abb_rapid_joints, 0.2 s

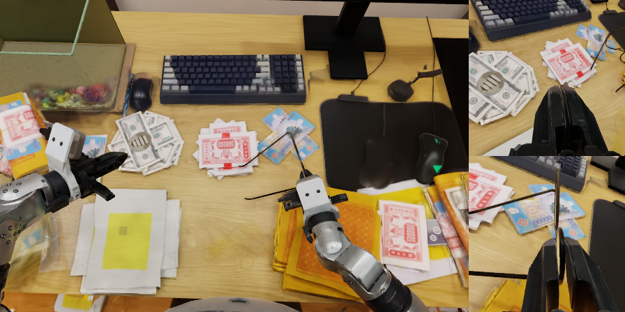R joints -8 -50 18 -44 51 44 -37, 293 -141 95, 91 14 -40, 27 -92 29, 6. L joints 9 89 37 -12 -96 54 -21, 280 210 196, 65 -55 -53, -49 -83 26, 0. Camera 80 0 701, 38 1 -92, 4 -100 0
T_ROB_R: MoveAbsJ [-8.2,-50.2,18.2,-44.2,50.6,43.6,-36.8], vmax, fine, tool0;
T_ROB_R: g_MoveTo 5.6;
T_ROB_L: MoveAbsJ [9.1,89.0,37.4,-12.4,-95.9,54.1,-21.1], vmax, fine, tool0;
T_ROB_L: g_MoveTo 0.0;

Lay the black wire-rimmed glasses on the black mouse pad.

T_ROB_R: MoveAbsJ [-8.2,-50.2,18.2,-44.2,50.5,43.6,-36.7], vmax, fine, tool0;
T_ROB_R: g_MoveTo 0.0;
